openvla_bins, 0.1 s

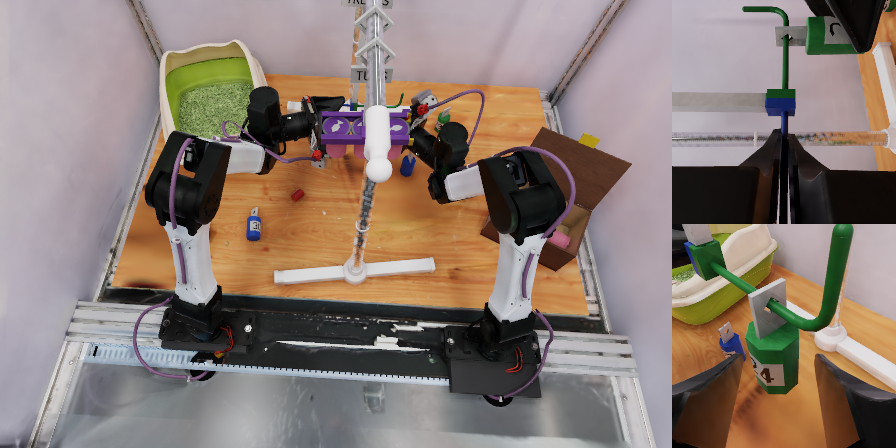R 108 -241 985, -71 -66 24, 70 -61 37, 56. L 8 -272 934, 95 -25 18, -5 45 89, 5. Camera 921, 1 -46 -89

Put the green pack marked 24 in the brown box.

128 128 127 128 128 128 47 128 128 128 128 128 128 0
